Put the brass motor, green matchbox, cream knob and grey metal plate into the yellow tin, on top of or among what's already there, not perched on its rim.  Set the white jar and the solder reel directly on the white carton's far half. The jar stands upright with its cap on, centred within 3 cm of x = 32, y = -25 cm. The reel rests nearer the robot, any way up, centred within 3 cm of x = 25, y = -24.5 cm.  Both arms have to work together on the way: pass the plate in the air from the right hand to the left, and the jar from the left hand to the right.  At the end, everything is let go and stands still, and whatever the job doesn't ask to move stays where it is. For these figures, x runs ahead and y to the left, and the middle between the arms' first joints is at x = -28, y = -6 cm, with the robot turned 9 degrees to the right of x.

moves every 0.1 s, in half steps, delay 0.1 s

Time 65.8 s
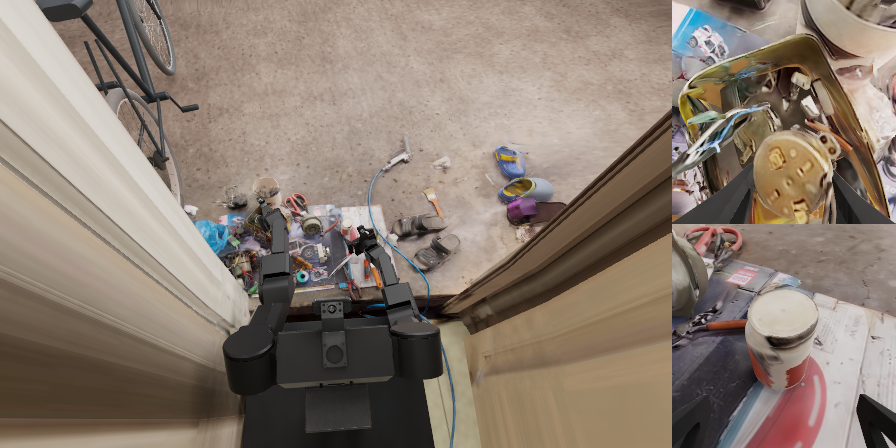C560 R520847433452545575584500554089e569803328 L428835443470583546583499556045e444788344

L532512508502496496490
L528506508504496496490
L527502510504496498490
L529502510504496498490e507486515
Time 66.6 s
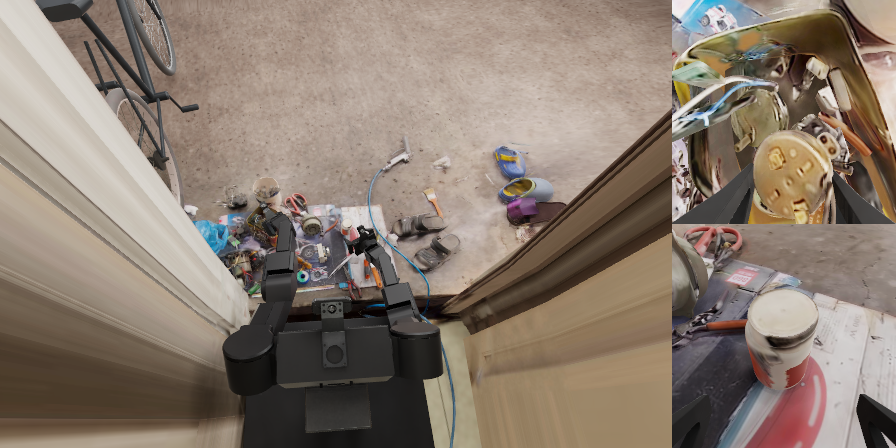C560 R520847433452545575584500554089e569803328 L428840441462581543576501565046e446786347

L531496510502504496506
L527492510
L530494508
L529494510
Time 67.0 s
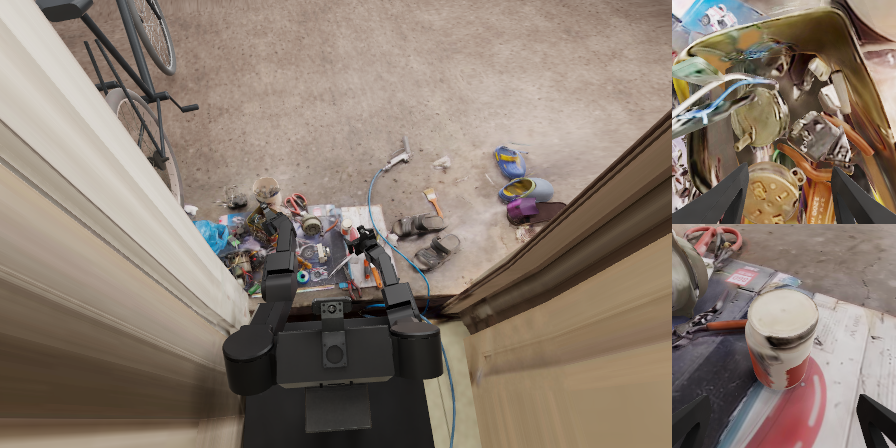C560 R520847433452545575584500554089e569803328 L428840441462581544576502564054e446786347

L529492510502504496500
L530494508502504494500
L527494510
L527494510
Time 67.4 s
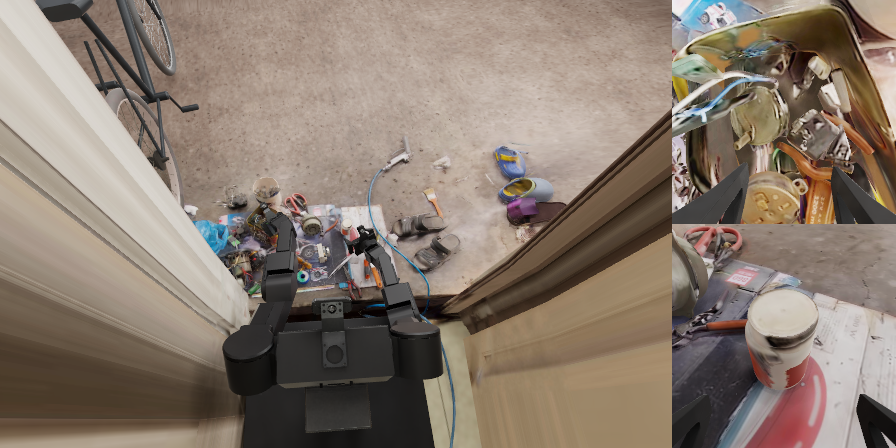C560 R520847433452545575584500554089e569803328 L429840441462582543577501564054e446786347

L528494508
L528494508
L526494508
L525494510
L526494508
L528494508
L525494510
L525494510
L526494508
L526494508
L526494508
L525494510
L525494510
L526494508
L526494508
L526494508
L525494510
L525494510
L526494508
L526494508
L525494510
L530480508502500498500
L532468506
L538438505502500498500
L540422495500496500500
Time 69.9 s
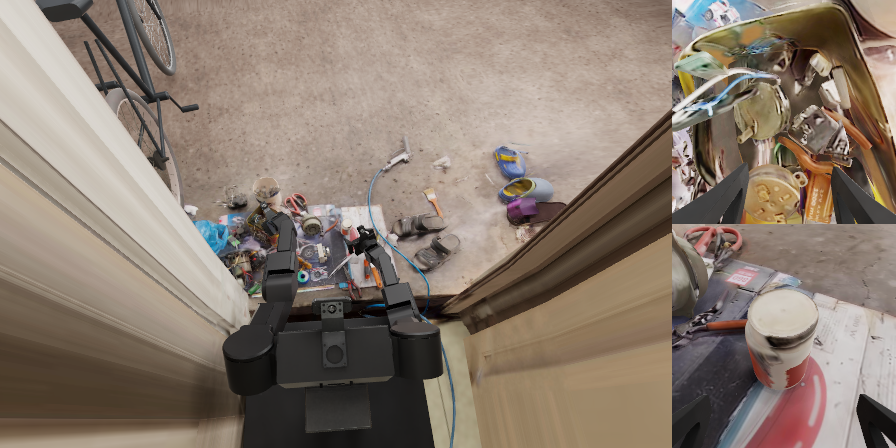C560 R520847433452545575584500554089e569803328 L430836439462584539575503566054e447787346

L546426477504496502488
L553436460506498500488
L553458456508500499494e499538458
L544470467508502499500e490526469
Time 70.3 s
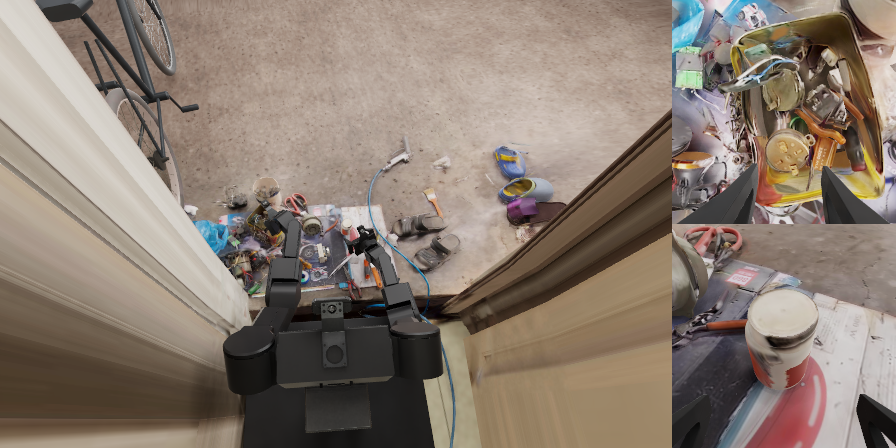C560 R520847433452545575584500554089e569803328 L436827430459584536571505570041e448791341

L523468484508506503500
L499472484508500503500
L499482484506498502500
L509488489
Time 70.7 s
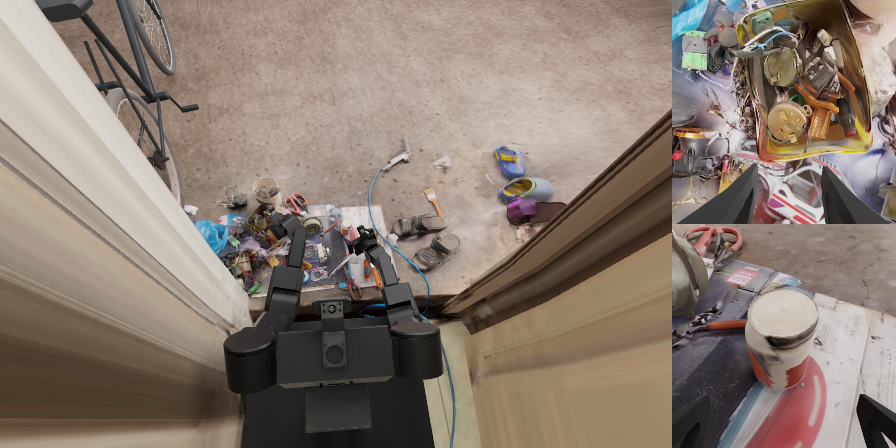C560 R520847433452545575584500554089e569803328 L439823426458582538572504570041e447795337

L511488493506502498500e482504495
L511486493508502499500e478504494
L503486490506504502500
L503488488
